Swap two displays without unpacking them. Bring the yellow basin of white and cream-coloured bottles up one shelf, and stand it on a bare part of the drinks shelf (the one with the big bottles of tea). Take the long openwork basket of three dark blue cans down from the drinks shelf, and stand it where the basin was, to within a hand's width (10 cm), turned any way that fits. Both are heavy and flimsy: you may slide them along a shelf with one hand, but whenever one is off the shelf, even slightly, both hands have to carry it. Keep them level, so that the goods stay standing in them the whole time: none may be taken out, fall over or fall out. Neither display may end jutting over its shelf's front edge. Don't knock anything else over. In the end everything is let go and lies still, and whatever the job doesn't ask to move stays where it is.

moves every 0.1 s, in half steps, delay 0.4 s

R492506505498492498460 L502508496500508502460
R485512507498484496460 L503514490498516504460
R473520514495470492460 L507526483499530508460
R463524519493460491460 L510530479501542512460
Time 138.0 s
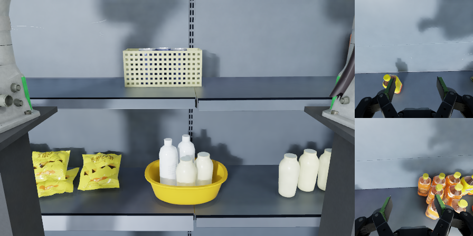C517 R650447479501554584600500499088e600420320 L353445485500553585600502499088e403416326

R458524524493454489470 L516528475505550514469
R456524526493450487478 L522524474511554513477
R458526526495448484491 L528520474515556511491
R458528524495448484500 L532520471517558511500
R460532524495448484500 L532522471517558513500
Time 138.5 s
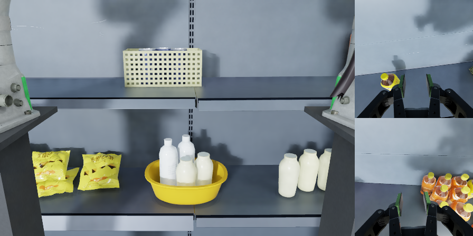C517 R646451480492556582599497512041e605420320 L354452483508556582599505487041e400417325

R462532523494450482500 L530522473519556512500
R462534523496450482500 L526526474519556512500
R462536523496450480500e592498546 L526528476521554512500
R460540524496450480500 L524532478521554512500
R458540524496448480500 L524534478521554510500
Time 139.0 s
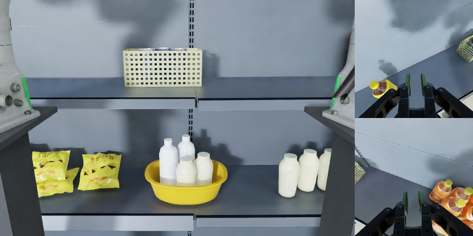C517 R636458484468560574589491545025e622422324 L358462478534555577587513452025e389427322

R456538524496448478500 L526536480523554510500
R458540524496448476500 L527538482523554512500
R458540524498450474500 L527542486523554512500
R458542524498450474500 L529542487523554512500
R456544522498450472500 L529544491523554512500
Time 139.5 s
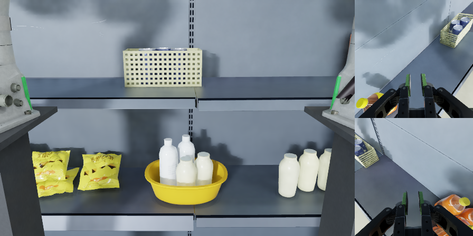C517 R627464487454564562571485568025e636423330 L362472473553552567568522430025e380433322

R454544522498450472500 L532546493523552514500
R454544520497450470500 L534548497523552514500e432538530
R452542520499450468500 L536550499523550514500e436534532
R451542518501452466500 L536552501523550516500
R451542518501452464500 L536554501522550518500
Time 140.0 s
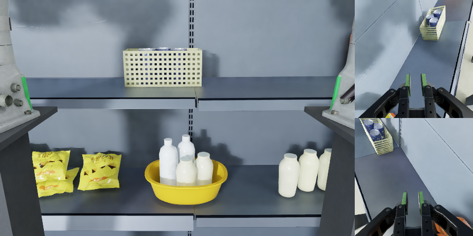C517 R615472491445571544541477588025e648420343 L367484470570552550536535413025e367438326

R451542516501454464500 L539552505522550518500
R451542514503454462500 L541548507522548520500
R449538514505454459500 L543544510524546520500
R449536514505456459500 L545542512524546520500
R447532513506458457500 L548538516524544520500
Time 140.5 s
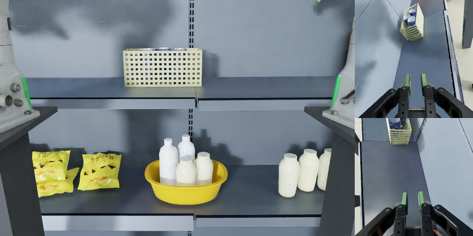C517 R604478493446579530512472595025e655415356 L374495470576555534507545411025e356440333

R445530515510458457500 L552536518524544520500
R445528513512458455500 L556532523526542522500
R441528513514460455500 L561530527526540522500e458510550
R439530509516460456500 L565524531528538522500e462506549
R436530505518462456500 L571522532528536524500
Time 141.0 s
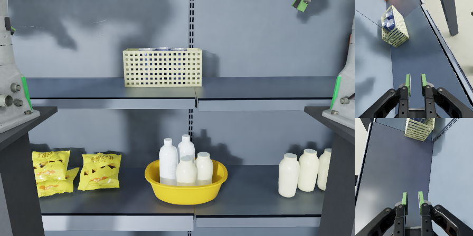C517 R591486494458589518477470593025e655407371 L383505471576563517473554420025e346442343

R436530501520462456500 L575520530528536524500
R434528502520462456500 L577520530528534526500
R432528500523464458500 L577516528528532528500
R430526500524466458500 L577512528527530530500
R428526498527470460500 L576506526525528532500
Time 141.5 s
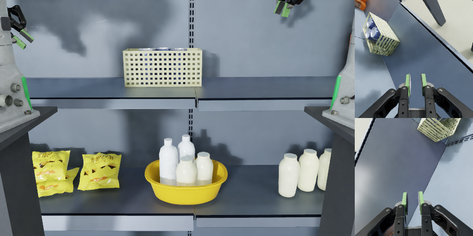C517 R579491495476595519448471581025e648397382 L394511476568572508447557438025e338442354

R427524496527470462500 L576502526525528534500
R425524496529470463500 L578500525523524536500
R425524496531470465500 L580500525523522538500
R421524497531470467500 L584498523523520538500
R417526495531470469500 L586496523523518538500e511418601
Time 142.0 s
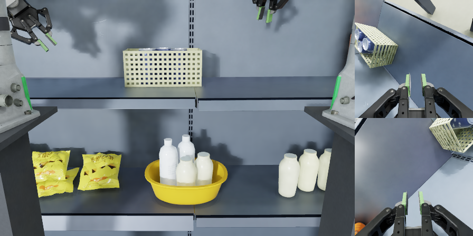C517 R565495493494595529425476562025e636388388 L408513483558581507427555459025e332439367

R415524495534470471500 L586490523523516538500e521412605
R411524498536470473500 L588484523525516536500
R434518500525478482500 L562486517518510527500
R432518504527478482500 L561490515520510528500
R427516510531476481500 L562490519523508530500
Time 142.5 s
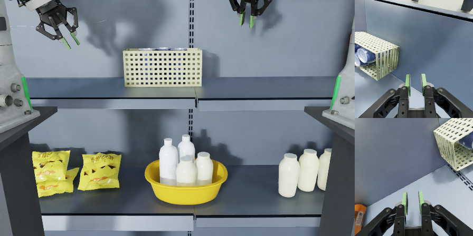C517 R552498492506588548410483541025e621382393 L424513488540591513412542478025e331429384

R419518515537474481500 L570488524525508534500
R417524513540474480500 L580488525525508536500
R421524517541478482500 L579488529527508536500
R425522518537480485500 L567490532525506534500
R441516517527486490500 L545492530520504526500
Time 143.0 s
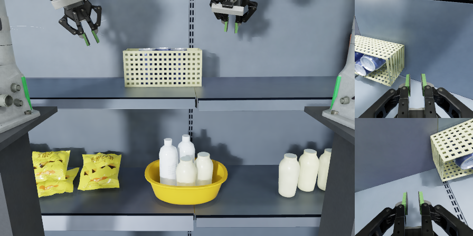C517 R540502490507577564403489523025e607379397 L437511491526594521405528489025e338416402

R447510517524486494500 L533490529520502520500
R455504516522488496500 L524490528517502517500
R459500514522488498500 L522488524517500513500
R463500511518490498500 L522488520515500511500
R465500509516490501500 L520488518513500509500
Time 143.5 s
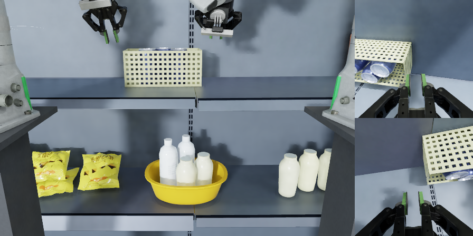C517 R530506491505563577401495510025e593378401 L450510493511595530401513496025e350404416

R466500507514492501500 L519490516513500509500
R466500507514492501500 L517490517513500509500
R466500505514492501500 L517490517513500509500
R466502505514492503500 L517488517513500507500
R472502504510494503500 L511488515511498507500
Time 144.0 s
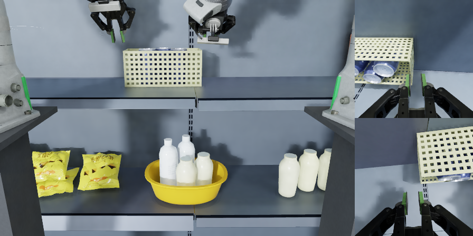C517 R525507492501556583400497503025e586379403 L455510495505593537400506498025e358398420

R478500506508496503500 L505490516508498505500
R482498506506496503500 L501490514506498503500
R484496505506496503500 L499490514506498503500
R484496505506496503500 L499490512506498501500
R486496503506498501500 L501490510506498501500
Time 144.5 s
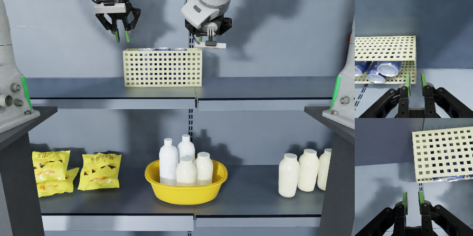C517 R522508492499552585400498500025e583379404 L458509495503592540400503499025e362396422

R488498503 L501492508
R490500501 L501494506
R494502501 L500498504
hold
hold
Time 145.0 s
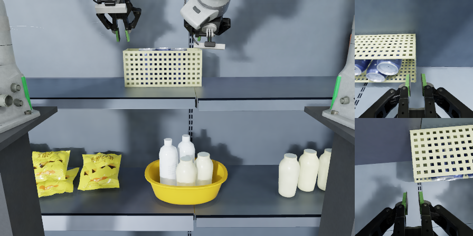C517 R521508493498551586400497499025e582380404 L458509496502591541400503499025e363395422

hold
hold
hold
hold
hold
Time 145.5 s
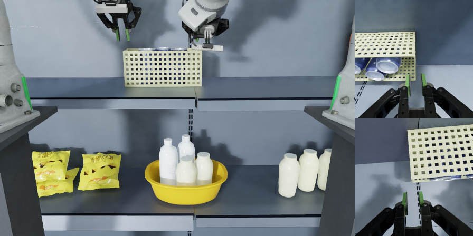C517 R520508493498550587400497499025e580380404 L458508497501590543400502498025e364395422

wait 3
Le479520512
Le460540524
Le441562535
L505500494e423582543
L507500491493502493500e410600546
L507498491493502491500
L507498491495502490500
L505496494497504494500
L500498496
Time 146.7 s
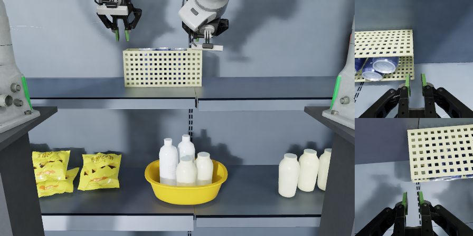C517 R520508493498550587400497499025e580380404 L457508498497590544400498498025e360400426

L496498496
L494500497503502506500
L492502499503500506500
L492500501503500506500
L492498503503500506500
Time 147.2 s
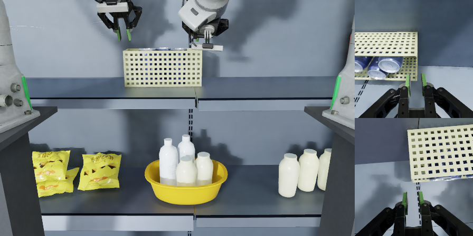C517 R520508493498550587400497499025e580380404 L458508497504591541400505498025e351410430

L492498505
L494498504
L494500503
L496500502
hold
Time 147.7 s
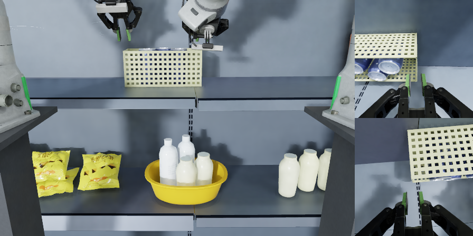C517 R520508493498550587400497499025e580380404 L458508496503591542400503499025e351410430

hold
hold
L504498498
L506498497
L506500497
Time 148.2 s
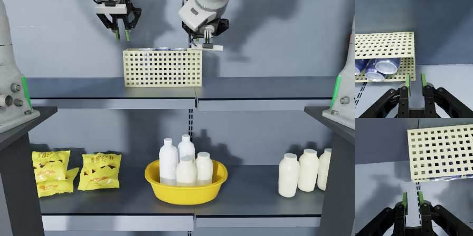C517 R520508493498550587400497499025e580380404 L457508497500590543400500500025e353408429

L504500498
hold
hold
hold
hold
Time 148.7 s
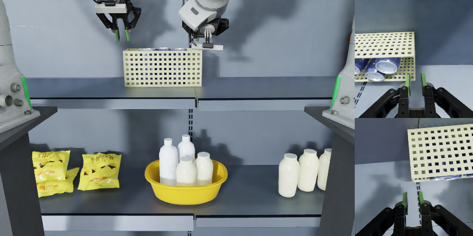C517 R520508493498550587400497499025e581380404 L457508497501591542400501499025e353408429

R496506518 L503510510
R493514535 L506518518500498498500
R488524551 L508532527
R483534562 L511540535
R481540554 L513534535
R480552546 L513536531
R479558538 L511534529506502501500
R478554530 L508530525506502501500
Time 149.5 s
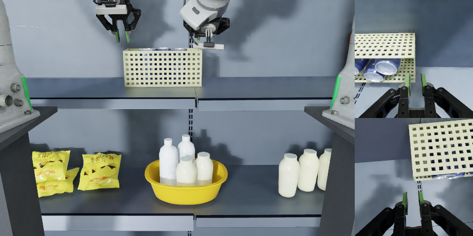C517 R521507497498549587400497499025e580380405 L457511498502592540400503498025e353408431

R480554526 L506530522506502503500
R480550522 L504528520506502503500
R482548520 L506526520506502503500
R481544518 L506522518506502503500
R485544517 L504522518506502503500
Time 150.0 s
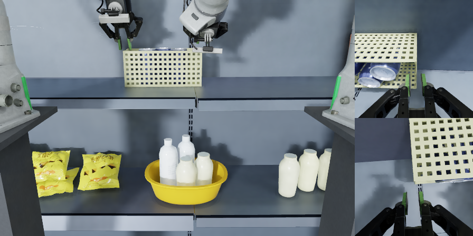C517 R521510502498549587400498499025e575382408 L458516500503592539400504497025e355410435

R487544517 L502522518506502503500
R491546517 L500524518506502503500
R491544515 L500520518506502503500
R489540513 L501514516508502503500
R485534511 L503510516508504503500
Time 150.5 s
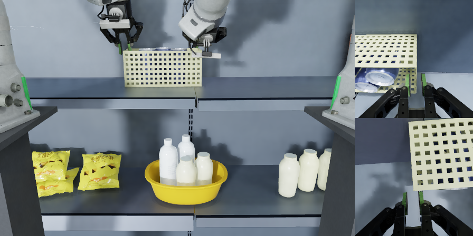C517 R521514503498549587400498499025e571383409 L458520501502592539400504497025e356411437

R485530511 L505508514506504503500
R483530510 L505508512506504503500
R487528509 L505508512506502503500
R493526507 L505506512506502503500
R498518504 L503502508
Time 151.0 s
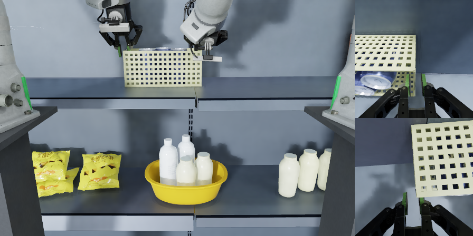C517 R521516504498549587400498499025e568385411 L457522502502592540400504497025e356411438

R500508500 L501500506
L498498504
R500492496
R500490496
R502490496
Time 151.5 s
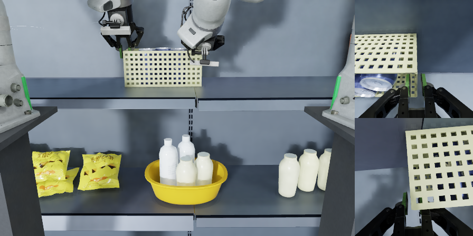C517 R520520506498550587400497499025e564387412 L458523503501591542400502499025e358411440

R502492496
R502492496
R502492496
R502492496
R502492496
R504494496
R504498496
R506500496
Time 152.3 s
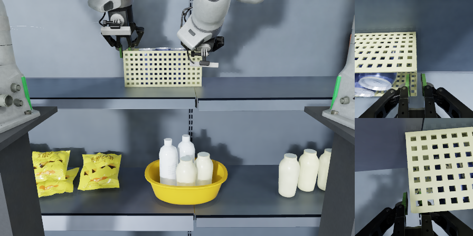C517 R519520506498550587400497499025e564387412 L458522504501590543400501499025e358410440

R504500498
hold
hold
hold
hold
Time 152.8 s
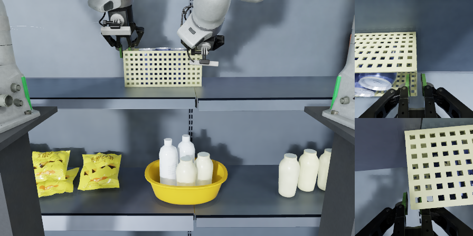C517 R520520505497550587400496499025e565386412 L458522504501590543400501499025e358410440

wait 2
R500500502500498500475 L502502496498500500475
R500500502500500500475 L502502496498500500475
R500500502500500500475 L502502496498500500475
R502500502500500500491 L502502496498500500491
R502500500500500500495
R502500500500500500495
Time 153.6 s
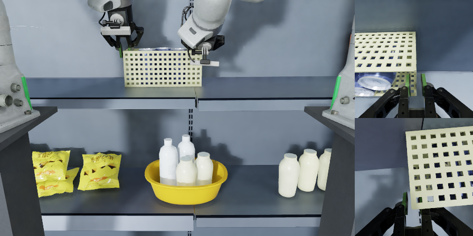C517 R519520505497550587400497499017e565386412 L458522504501590543400502498017e358410439

R502500500500500500495
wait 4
R502492500 L500494496
R502484500 L500486496
R502474496 L499476492
R499464492 L499466490
R499460490 L497462490
R497458492 L496458494
R498462496 L496464502506504501496
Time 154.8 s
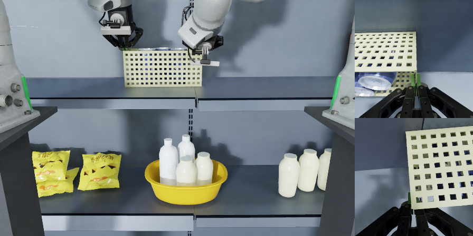C517 R520520505497550586400497498005e566386412 L458522503501591542400502497005e358410439

R496468500 L495470506506504501496
R496474502 L495476510506504501496
R496476504 L495478512504504502496
R496478504502506502495 L495478514504504504496
R496478504502506502495 L495478514504504504496
